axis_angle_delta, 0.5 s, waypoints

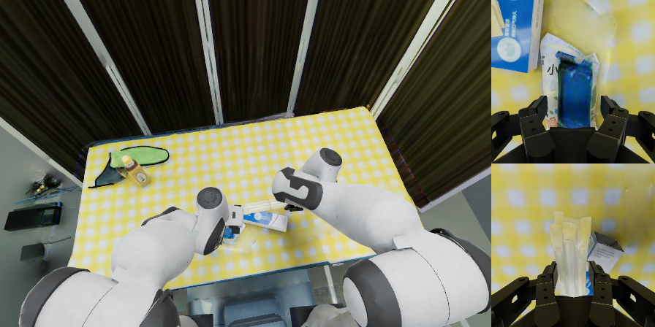R 421 -157 111, -3 27 -96, -100 -8 0, 38. L 343 97 74, 0 0 -100, -99 13 0, 64. Camera 64 15 1110, 47 -3 -88, -7 -100 -1

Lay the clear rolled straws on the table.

right position: 0.0 10.7 0.0; rotation: -0.21 0.34 -0.92 0.1; gripper: 0.0
left position: 3.7 5.6 6.6; rotation: -0.76 0.02 0.64 11.9; gripper: 7.4
